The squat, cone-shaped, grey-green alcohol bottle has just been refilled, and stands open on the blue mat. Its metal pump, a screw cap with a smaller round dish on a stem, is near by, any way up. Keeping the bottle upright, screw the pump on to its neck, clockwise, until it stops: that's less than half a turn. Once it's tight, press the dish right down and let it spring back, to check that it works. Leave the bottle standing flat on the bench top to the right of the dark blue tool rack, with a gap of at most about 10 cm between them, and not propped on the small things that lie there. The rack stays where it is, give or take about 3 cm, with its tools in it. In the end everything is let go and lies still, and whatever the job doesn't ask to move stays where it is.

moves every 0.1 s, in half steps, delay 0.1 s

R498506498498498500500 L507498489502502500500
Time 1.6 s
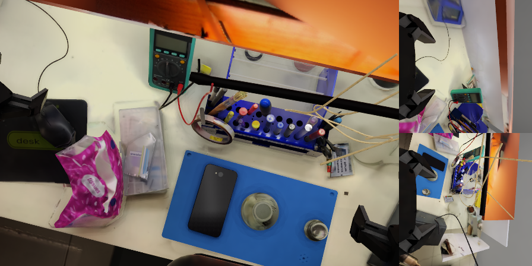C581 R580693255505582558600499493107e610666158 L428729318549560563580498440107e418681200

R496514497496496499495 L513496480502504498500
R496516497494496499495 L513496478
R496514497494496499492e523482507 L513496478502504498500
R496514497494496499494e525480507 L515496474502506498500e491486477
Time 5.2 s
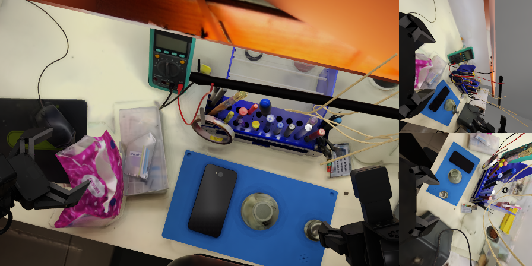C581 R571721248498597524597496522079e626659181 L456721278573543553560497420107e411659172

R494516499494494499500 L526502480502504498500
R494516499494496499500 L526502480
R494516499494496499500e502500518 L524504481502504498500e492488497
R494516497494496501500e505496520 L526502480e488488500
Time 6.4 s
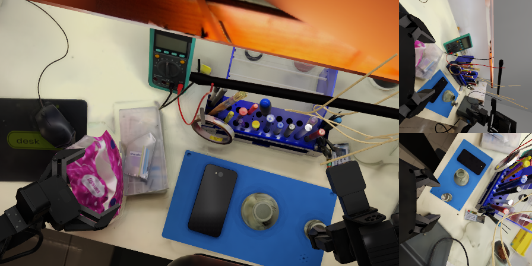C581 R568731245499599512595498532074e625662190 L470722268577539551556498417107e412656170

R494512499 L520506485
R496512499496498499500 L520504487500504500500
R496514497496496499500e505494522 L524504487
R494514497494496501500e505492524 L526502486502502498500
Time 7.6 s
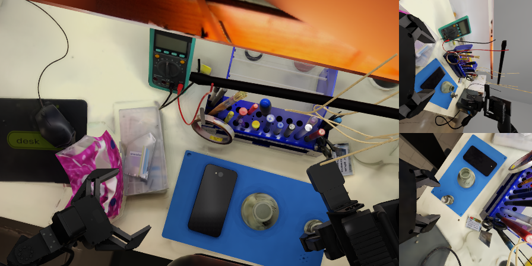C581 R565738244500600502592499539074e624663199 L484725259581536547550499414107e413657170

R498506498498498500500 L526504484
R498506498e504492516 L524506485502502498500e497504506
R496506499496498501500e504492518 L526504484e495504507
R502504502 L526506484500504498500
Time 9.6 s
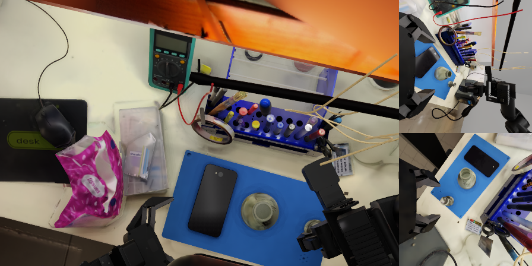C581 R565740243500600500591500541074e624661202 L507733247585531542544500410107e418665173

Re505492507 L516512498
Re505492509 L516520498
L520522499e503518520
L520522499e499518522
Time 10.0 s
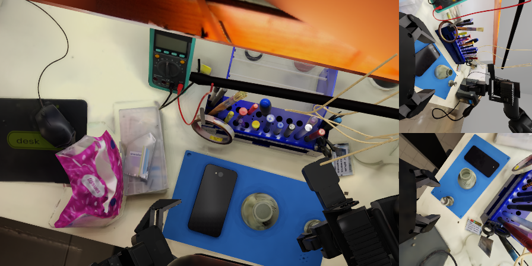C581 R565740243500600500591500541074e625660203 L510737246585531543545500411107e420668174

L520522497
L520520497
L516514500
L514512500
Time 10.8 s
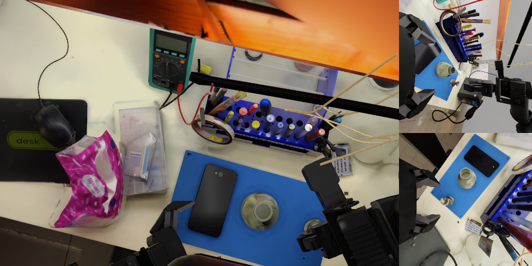C581 R565740243500600500591500541074e625660203 L516744245585531542544500410107e422673180

L512510500
L510510501
L508508499e496508517
L508508499e492508517
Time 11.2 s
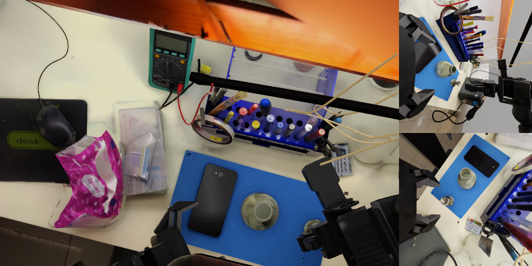C581 R565740243500600500591500541074e625660203 L517746246585531543545500411107e423675181

L508508499
L506508499
Re503492508 L506506501
Re503492508 L506504499
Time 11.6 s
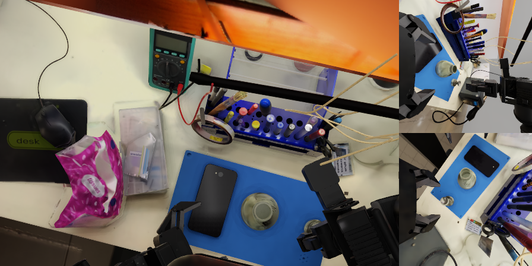C581 R564740243499600500591501540074e625660203 L518748245585531542544500410107e422676183

L506504499
L506504499e494504513
L506504501e494504515
L504506499
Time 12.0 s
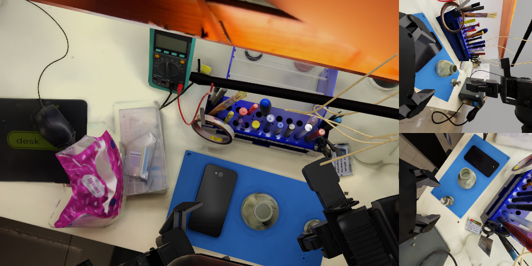C581 R565740243500600500591500541074e626659204 L519748245585531542544500410107e423676184

L504504499
L504504499
L504504499
L504504499
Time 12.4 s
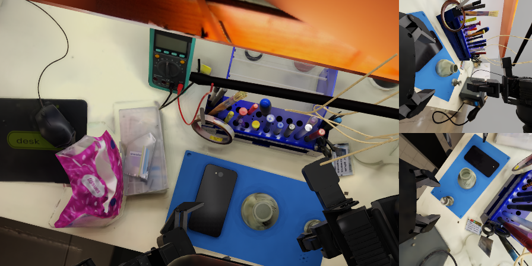C581 R565740243500600500591500541074e626659204 L520749245585531542544500410107e423677185

L506502499
L506502501
L506504501e496504513
L504504499e494504513
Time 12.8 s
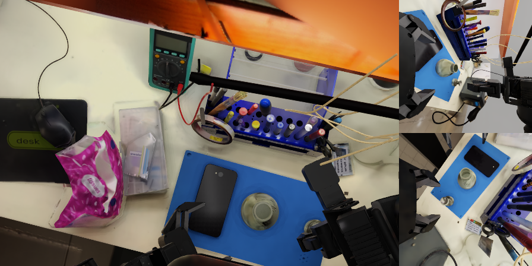C581 R565740243500600500591500541074e626659204 L521750245585531542545500411107e423677186

hold
hold
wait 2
R500514500e496504503
R500550500498502500500e489512508
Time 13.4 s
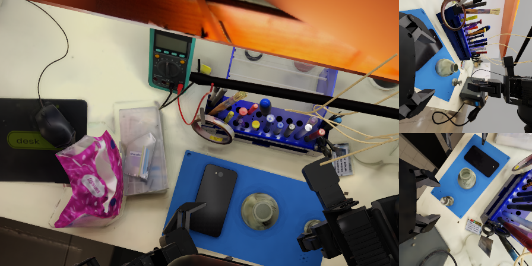C581 R565741244500600500591500541074e625660204 L521750245585531542544500410107e423678187

R500588498e482520513
R501604496e478524515
R503596492500498498500e480522513
R503564494e485516508
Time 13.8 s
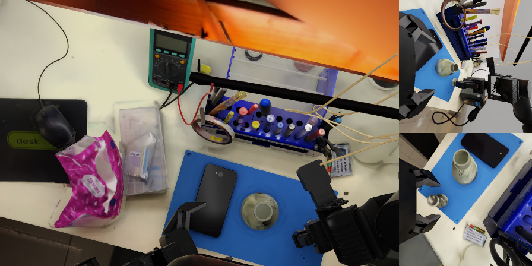C581 R565760244500600500592500540074e622663206 L521750245585531542544500410107e423678187

R501526494e492508503
R500506498
hold
hold
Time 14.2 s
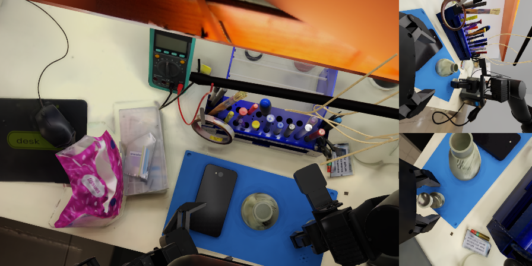C581 R566763243500600500591500541074e621664207 L521750245585531542544500410107e424679187

hold
L517508506
L534518512
L551524521
L556526523
L545516520
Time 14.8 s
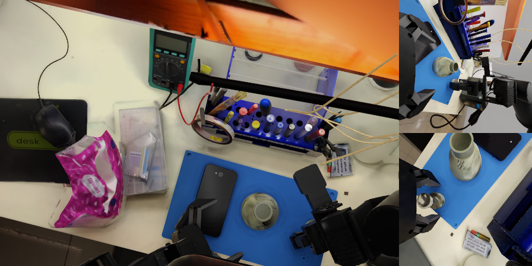C581 R566764243500600500591500541074e621664207 L529755248585531542544500410107e429682190

L537510517e516518532
L532510516e511516535
L532508514
L526506513
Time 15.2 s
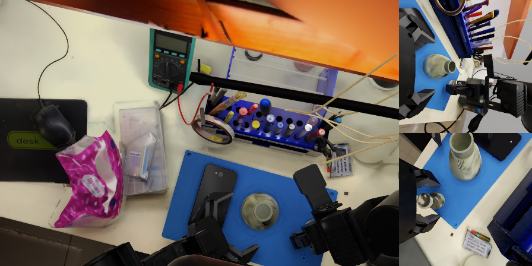C581 R566764243500600500591500541074e621664207 L536757251585531542544500410107e433686195

L519502510
L515502506e499506522
L513504504e496506527
L513504504
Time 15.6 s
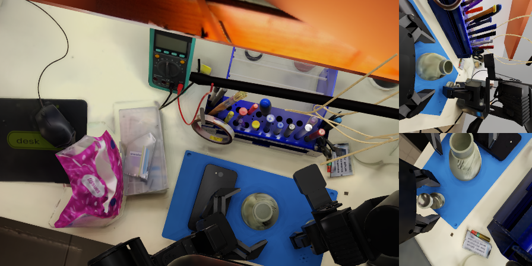C581 R566764243500600500591500541074e621664207 L539758252585530542545500410107e435687198

L511504507
L511502507
L513502504
L510502503e497504521
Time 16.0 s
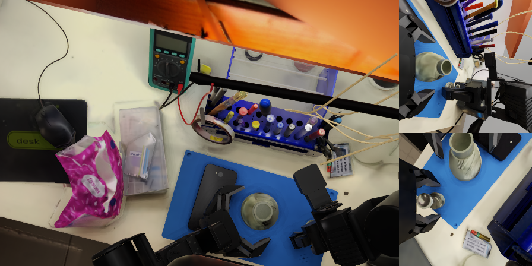C581 R566764243500600500591500541074e621664207 L541758254585531542544500410107e436688201

L506502501e492502519
L502502500
hold
hold
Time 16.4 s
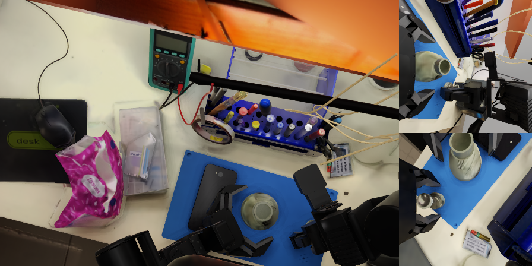C581 R566764243500600500591500541074e621664207 L542758254585531542544500410107e436689203

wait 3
R500500500500500500460 L500500500500500500460
R500500500500500500460 L500500500500500500460
R500500500500500500460 L500500500500500500460
R500500500500500500460 L500500500500500500460
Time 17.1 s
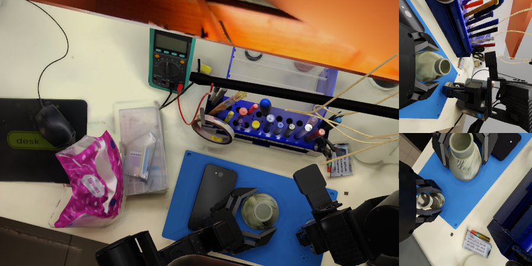C581 R566764243500600500591500541044e621664207 L542758254585531542544500410077e436689203

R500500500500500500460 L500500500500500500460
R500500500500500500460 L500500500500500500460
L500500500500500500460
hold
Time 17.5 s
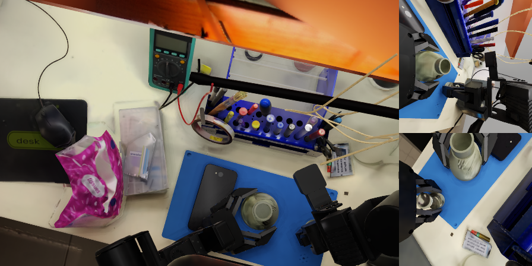C581 R566764243500600500591500541044e621664207 L542758254585531542544500410077e436689203

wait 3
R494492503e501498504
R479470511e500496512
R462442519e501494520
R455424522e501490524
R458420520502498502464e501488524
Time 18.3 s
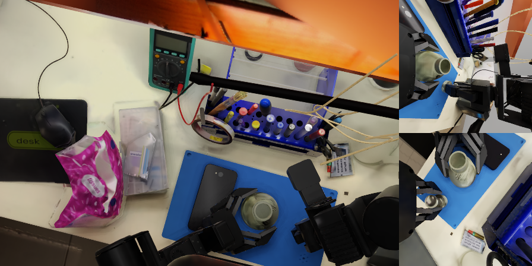C581 R559754245500600499592500540029e621663210 L542758254585531542544500410077e436689203

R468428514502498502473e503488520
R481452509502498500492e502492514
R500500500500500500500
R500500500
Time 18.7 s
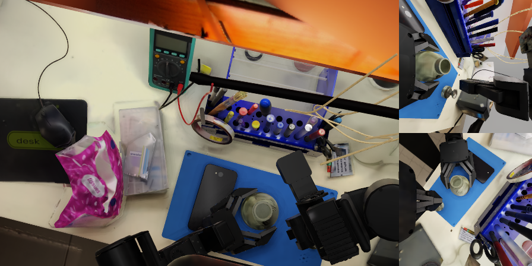C581 R555745247499600500591501541000e621662213 L542758254585531542544500410077e436689203

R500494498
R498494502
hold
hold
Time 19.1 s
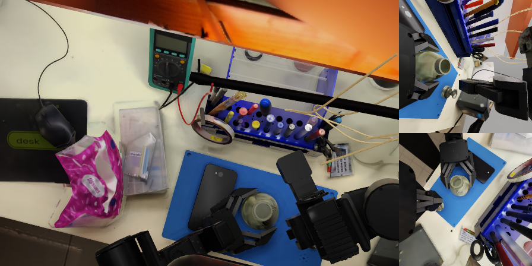C581 R555744246500600499592501540000e621662213 L542758254585531542544500410077e436689203

R500498502502500500540
R500498502502500500540
R502500500500500500540
R502500500500500500540
R502500500500500500538
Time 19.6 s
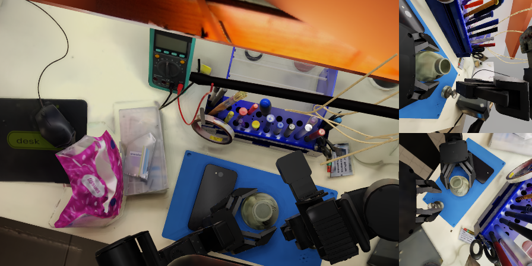C581 R555744246500600499592500540055e621662213 L542758254585531542544500410077e436689203

R500500500500500500525
R500500500500498500510
hold
hold
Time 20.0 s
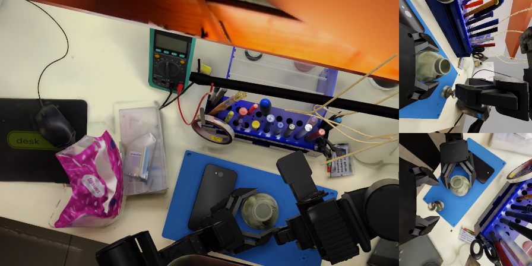C581 R555744246500600499591500541080e621662213 L542758254585531542544500410077e436689203

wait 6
R505512495e499502496
R517544488500502500500e502504486
R533578473e505506475
R545592460e506506469
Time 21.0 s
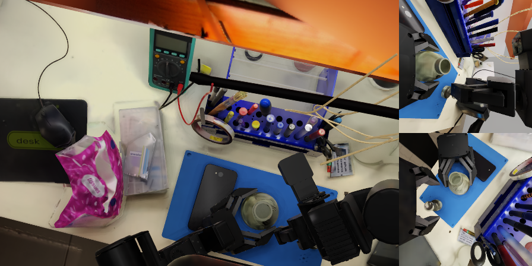C581 R558752245499600501591500541080e621662211 L542758254585531542544500410077e436689203

R545582456e506504469
R531554464e503504477
R515522480e501502490
R503506494
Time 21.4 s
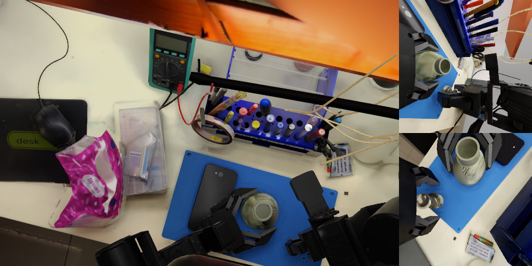C581 R564764239500600500591500541080e622663207 L542758254585531542544500410077e436689203

hold
hold
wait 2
R502502498500498500478
R504502497500498500478
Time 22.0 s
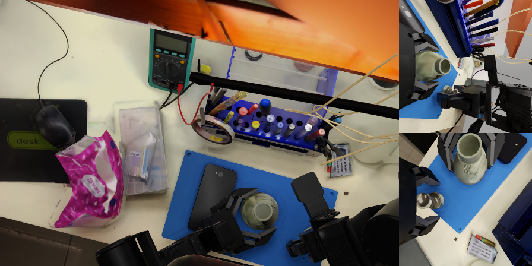C581 R564764239500600500591500541073e622663206 L542758254585531542544500410077e436689203

R502502498500500500486
R502500500500500500460
R502500500500500500460
R502500500500500500460
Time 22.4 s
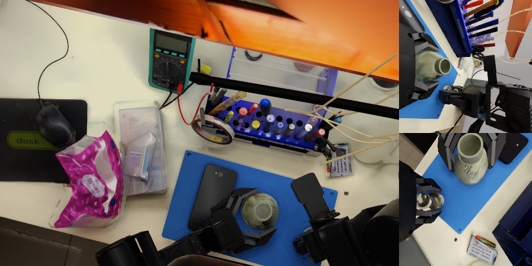C581 R564764239500600500591500541044e622663206 L542758254585531542544500410077e436689203

R502500500500500500460
R502500500500500500460
R500500500500500500460
hold
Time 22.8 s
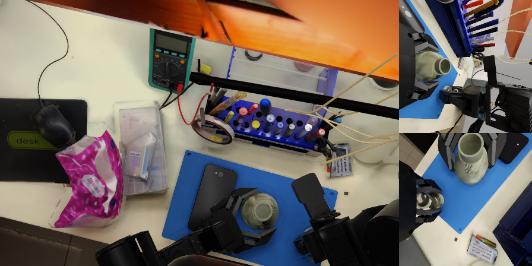C581 R565764239500600500591500541044e622663207 L542758254585531542544500410077e436689203

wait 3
R495488505e501498504
R483460512e503492510
R471428522e506484517
R469410524e509478521
R474414520e511478519
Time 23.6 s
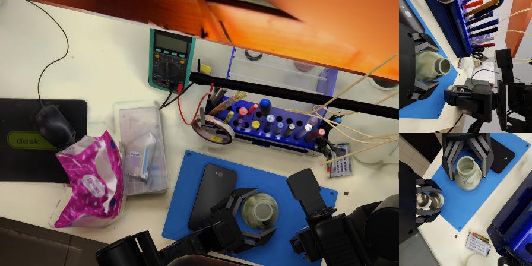C581 R560752241500600498591501540044e623661209 L542758254585531542544500410077e436689203

R486440514e508484513
R495474509e503494506
R501494506
hold
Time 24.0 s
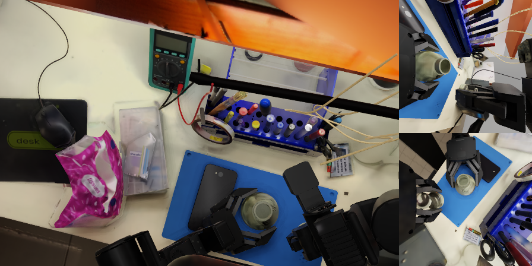C581 R558745242500600500591501541044e623660212 L542758254585531542544500410077e436689203

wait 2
R474498516e485512520
R417492545e448532563
R369482564e416542594
R388480553e424530581
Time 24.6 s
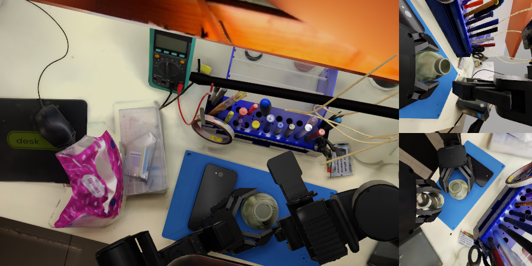C581 R544743249500600499592500540044e617663218 L542758254585531542544500410077e436689203

R449490523e463510537
R491500505
hold
hold
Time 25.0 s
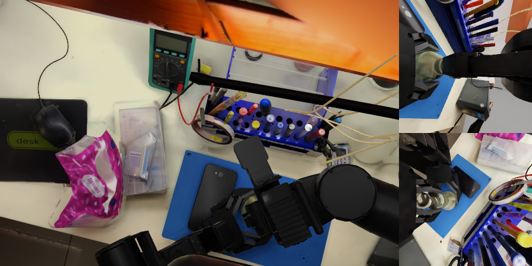C581 R537742252500600499591501541044e610666226 L542758254585531542544500410077e436689203

hold
R498506502
R498512502
R498514500
R498516498e498492512
R498514498e500490514
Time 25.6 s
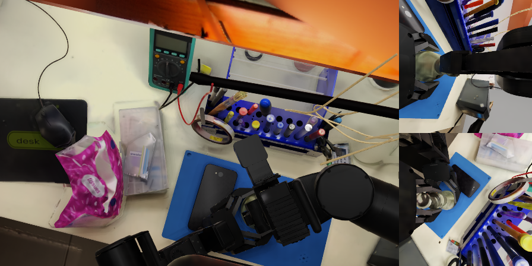C581 R537745252499600499592501540044e610666226 L542758254585531542544500410077e436689203

R503510504
R500508502
R500508498
R498508498
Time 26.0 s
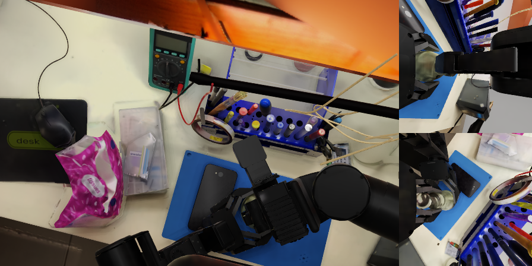C581 R537746253500600500591500541044e609665228 L542758254585531542544500410077e436689203

R497508496
R498508498e500492512
R500508498e500490512
R500504500
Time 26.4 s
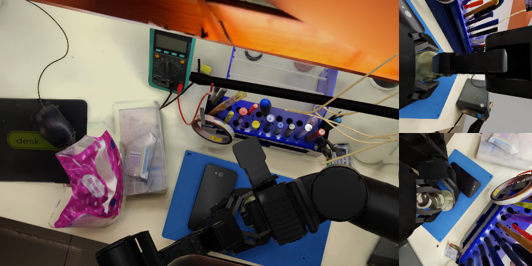C581 R537748253500600500591500541044e609664228 L542758254585531542544500410077e436689203

R500504500
R500504500
R500504500
R500506500
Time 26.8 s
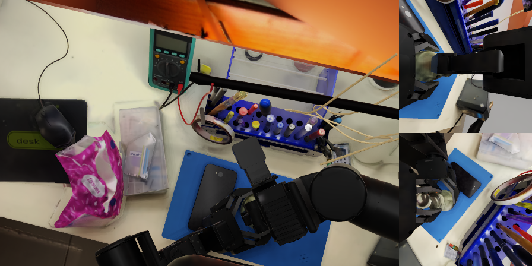C581 R537748253500600500591501541044e609664229 L542758254585531542544500410077e436689203

R500506500
R500508500
R500508500
R500508500500538498490e509508479
R502508498500578498490e516520451
R503508492498590500490 L503500494
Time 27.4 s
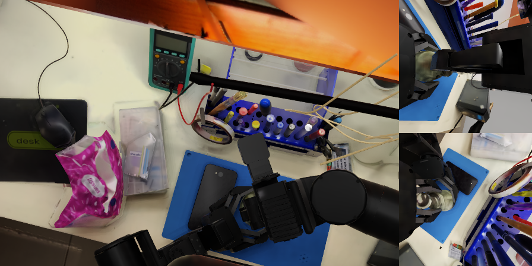C581 R537749254500600500599500514044e610666225 L541758255585531543545500411077e435689203

R503508492498590502490 L503500492
R503510492498590500490 L503500492
R503508490498590500490 L503500492
R501504492500590500490 L501500494
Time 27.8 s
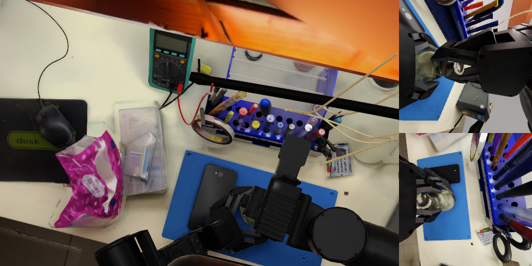C581 R537750253500600500586500449044e609673213 L542758254585531542544500410077e436689203

R497502496500590502490e467534466
R496502497500590502490e459532477
R498502498500586500490
R496504497500588502490
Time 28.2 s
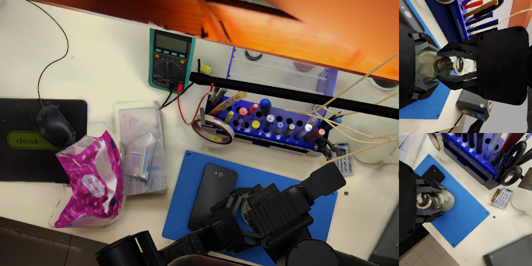C581 R538750253500600500535500406044e601681206 L542758254585531542544500410077e436689203

R498504498500590502490
R498504498500552502490e471508524
R498502502500508498490
hold
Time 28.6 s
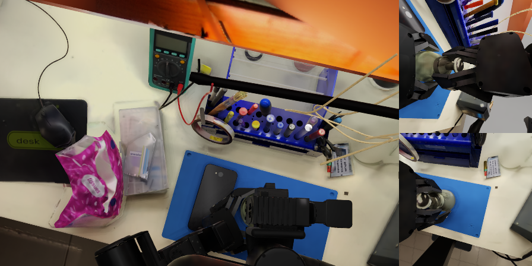C581 R537750252499600500497500400044e593684206 L541758254585531542544500410077e435688203

hold
hold
hold
R500502502502500500516
R500502502502500500516
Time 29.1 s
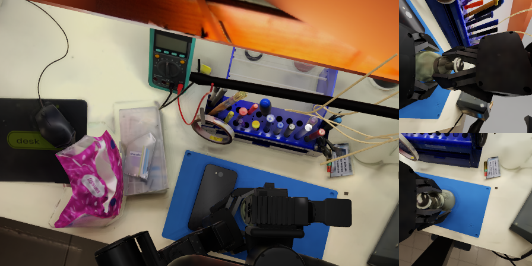C581 R537750253500600500497500400045e593684207 L541758254585531542544500410077e435688203

R500502500500500500513
L501500504
L501500504
L501500504
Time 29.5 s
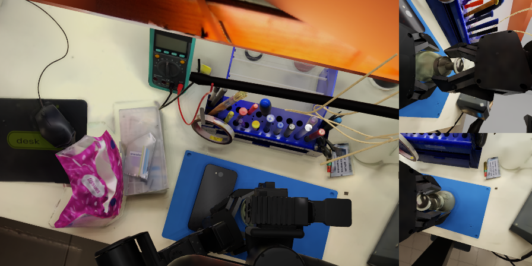C581 R537750253500600500497500400058e596683207 L542758253586531542544500410077e435688203

L499500504
R500500500500456500500
R500500500500412500500
R511496505502400500500
R511494507504400499500e572434559
R511496509504400497500e558430569
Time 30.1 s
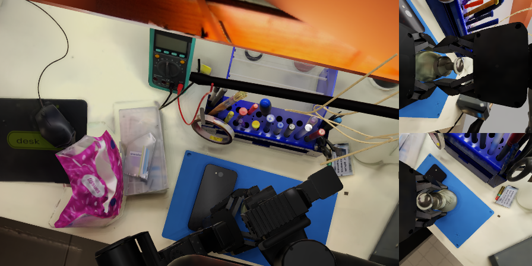C581 R535751251498600499563500422058e606675213 L542758253586531542544500410077e435688203

R514496512503400496500
R512496515504400497500
R512496513504400497500
R512496515504400497500
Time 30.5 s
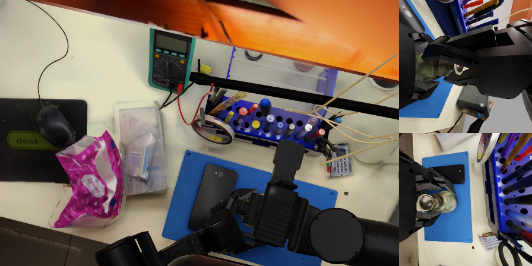C581 R536750251499600499599501488058e612663226 L542758254585531542544500410077e435688203

R508496515504400497500
R508498515504444497493
R506498513502486498493
R504500501500498500486
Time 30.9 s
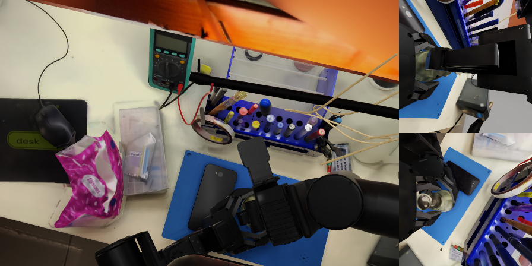C581 R537750252500600500595500531052e610656236 L542758254585531542544500410077e435688203

R500500500500500500486
R502500500500500500486
R502500500500500500486
R502500500500500500493
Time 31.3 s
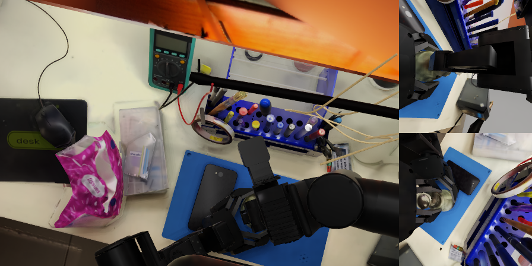C581 R537750252500600500595500531044e610656236 L542758254585531542544500410077e435688203

R502500500500500500493
R502500500500500500493
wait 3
R500502500500544500490
R500502500500588500490
